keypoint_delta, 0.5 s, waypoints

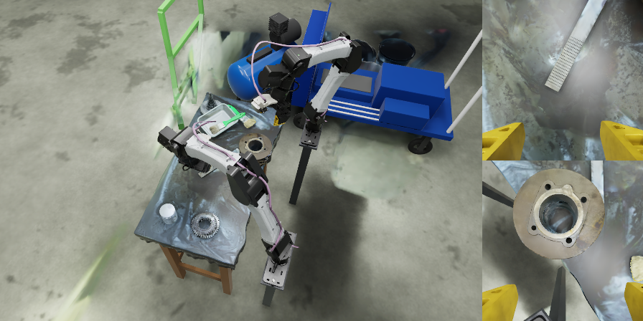R 105 962 863, -30 93 -22, -62 -1 79, 77. L -158 1042 706, 14 91 38, 93 1 -37, 54. Camera 1187, 0 82 57, 100 0 0

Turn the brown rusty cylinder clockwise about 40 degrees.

R491533456529503509507504475 L485558549523496455564500500
